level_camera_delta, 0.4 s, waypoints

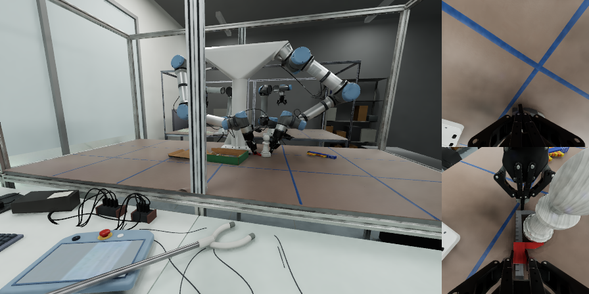R 254 321 1389, 37 93 10, 26 0 -97, 26. L 385 323 1414, -36 93 -10, 26 0 -97, 0. Camera 341, 0 20 98, 100 0 0

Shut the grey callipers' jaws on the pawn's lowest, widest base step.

R500500500500500500474 L525470505500500501500
